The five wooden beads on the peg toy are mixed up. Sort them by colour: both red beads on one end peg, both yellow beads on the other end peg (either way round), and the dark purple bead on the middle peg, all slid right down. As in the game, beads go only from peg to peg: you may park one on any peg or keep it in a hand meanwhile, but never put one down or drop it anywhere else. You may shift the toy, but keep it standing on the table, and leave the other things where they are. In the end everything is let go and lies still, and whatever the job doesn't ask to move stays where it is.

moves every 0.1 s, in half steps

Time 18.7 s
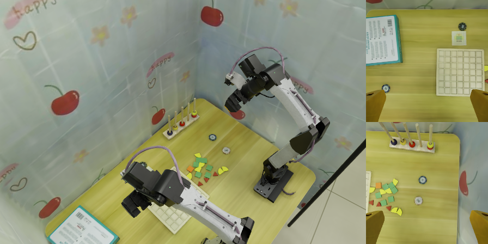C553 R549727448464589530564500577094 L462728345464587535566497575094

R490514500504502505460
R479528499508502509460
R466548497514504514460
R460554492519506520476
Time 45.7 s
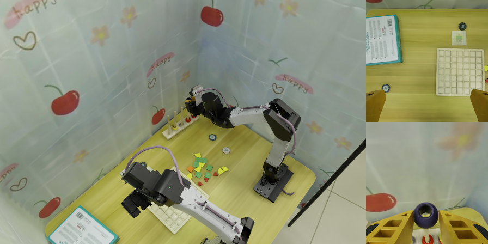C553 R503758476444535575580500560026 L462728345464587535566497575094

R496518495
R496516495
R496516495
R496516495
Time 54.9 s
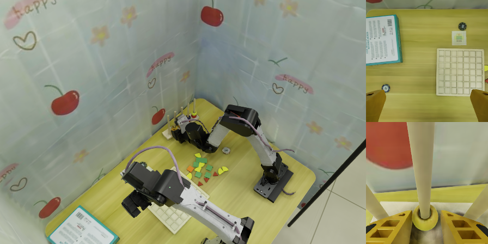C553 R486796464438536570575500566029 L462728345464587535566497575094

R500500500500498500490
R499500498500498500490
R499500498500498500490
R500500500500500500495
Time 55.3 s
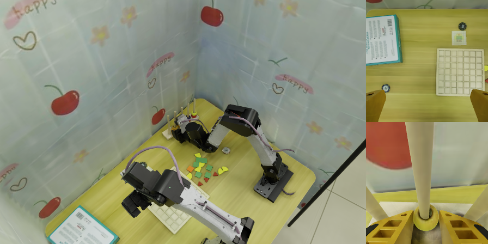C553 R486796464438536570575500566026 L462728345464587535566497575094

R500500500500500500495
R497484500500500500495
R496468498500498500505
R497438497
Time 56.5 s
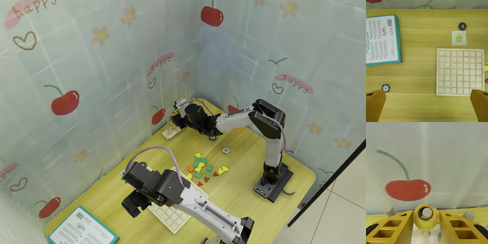C553 R486765463439540568574498568026 L462728345464587535566497575094

R500394500506502511500
R499416496506504511500
R495432491504504512500
R487448487505506509500
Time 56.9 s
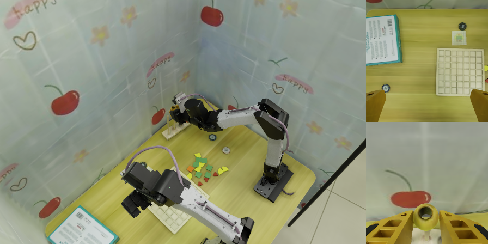C553 R485758463438540568574498568026 L462728345464587535566497575094

R476456483505508509500
R475462482505510509500
R482482484504510507500
R493506488500510503500
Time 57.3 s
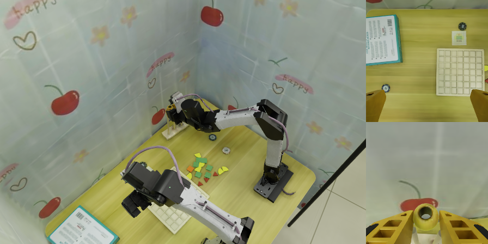C553 R481754461438537569574499567026 L462728345464587535566497575094

R496512488500510503500
R496506488501508504500
R496506485501508504500
R499508486500506503500
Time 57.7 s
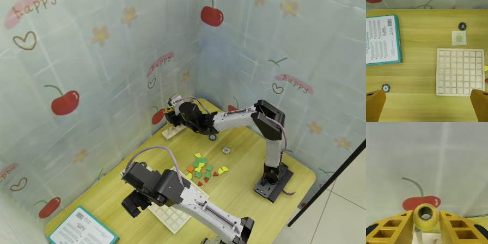C553 R480756459439536570575499566026 L462728345464587535566497575094

R500510487500506503500
R501508489500506503500
R504510489500506503500
R504510489
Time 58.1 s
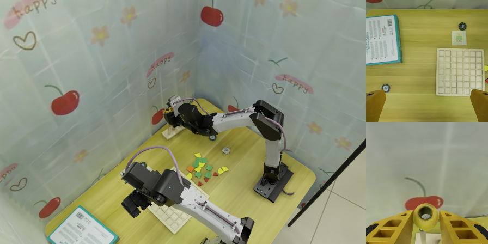C553 R479756458438535570575500566026 L462728345464587535566497575094

R505510491
R506512492
R508512494
R508512494
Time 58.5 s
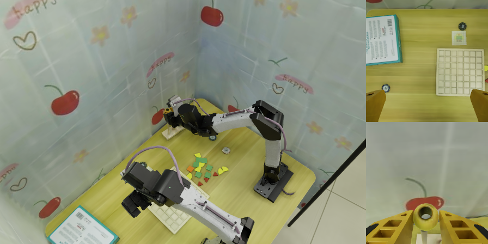C553 R479756458439535571576501565026 L462728345464587535566497575094

R508512494
R507512496
R504506499
R503502500
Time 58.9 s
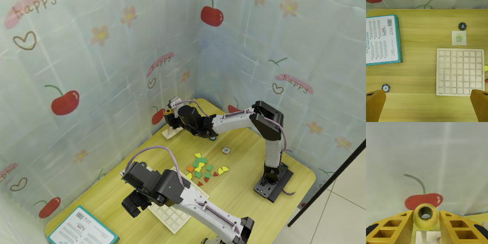C553 R479757458440535572577501564026 L462728345464587535566497575094

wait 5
R497502497
R495506497500502500500
R495510497
R496512498
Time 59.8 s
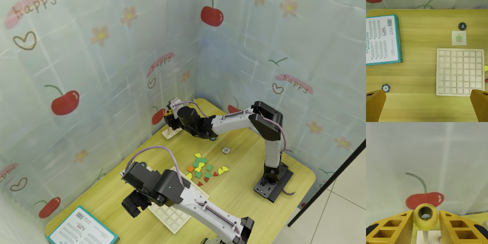C553 R479758457440535572577501564026 L462728345464587535566497575094

R496510501
R498508501
R498508501
R498506501
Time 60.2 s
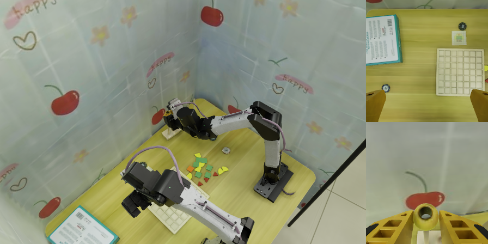C553 R479759457440535572577501563026 L462728345464587535566497575094

R498506501
R500506500
R500504500
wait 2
R500504500
R498506501500500497500
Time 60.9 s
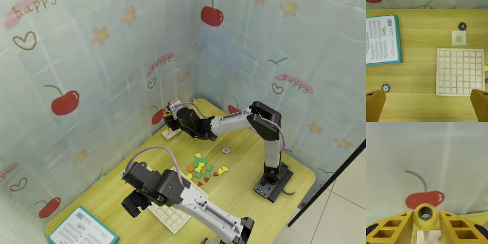C553 R479760457441535572578501563026 L462728345464587535566497575094

R498510501
R498512501499500496500
R497512500
R497512500499498496500
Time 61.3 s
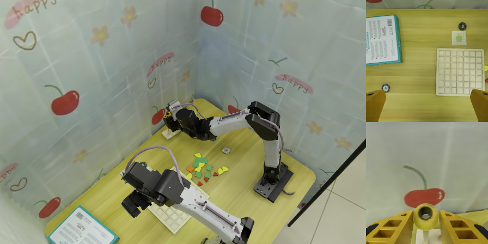C553 R478762457441537572578500563026 L462728345464587535566497575094

R498512501
R497514500499498496500
R498510501
R498506501
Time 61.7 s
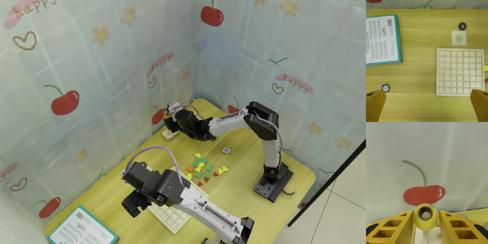C553 R478764457442538572578499563026 L462728345464587535566497575094

hold
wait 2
R502520499501498502500
R506540498502498506500
R507574496
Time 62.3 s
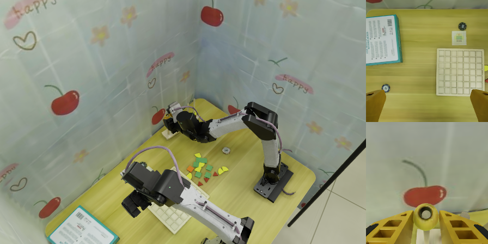C553 R478766457440534573578501563026 L462728345464587535566497575094

R506600495
R503610495
R502608496
R503594495
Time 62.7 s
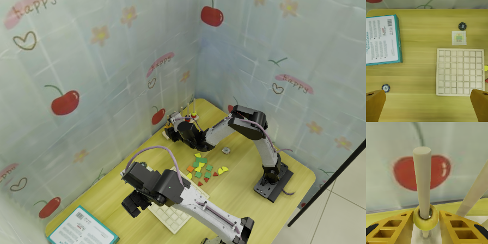C553 R479784457441535573578501563026 L462728345464587535566497575094

R503580495
R501556494
R499540496
R497526497
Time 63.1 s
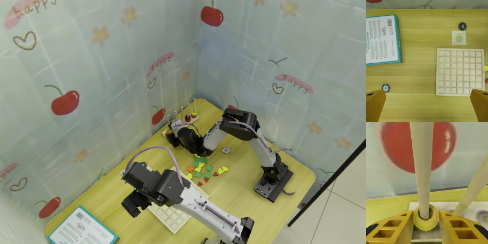C553 R479793457441536572578500563026 L462728345464587535566497575094

R497518497
R497510497500498500514
R497504497500498500505
R497500497
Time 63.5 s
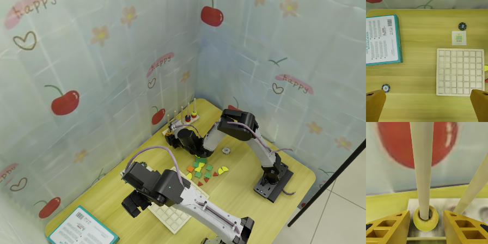C553 R479795456441536572578500563033 L462728345464587535566497575094

R497500497
R497500497
R497500497
R497500497
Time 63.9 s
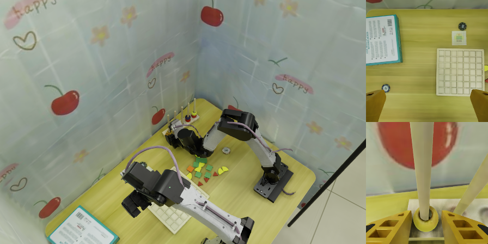C553 R479795456441536572578500563032 L462728345464587535566497575094

R497500497
hold
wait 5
R503492500500502500500
R508484501500504500500
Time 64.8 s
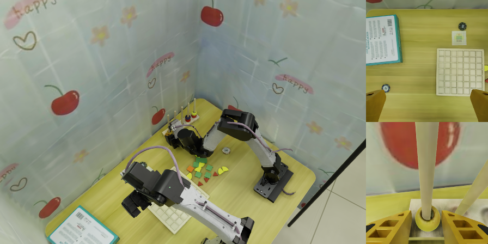C553 R479795456441536572577500564031 L462728345464587535566497575094

R524476485
R540464470
R566448490502500506500
R585436519503498510500
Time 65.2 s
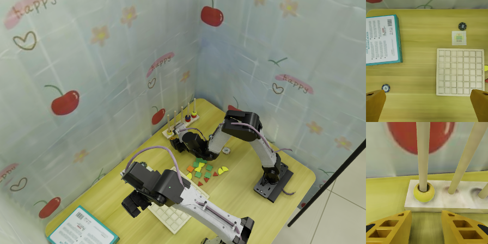C553 R487795451440539570575498566031 L462728345464587535566497575094

R595444547503494510500
R597454565504490507500
R590462569504484505500
R582464565503478503500
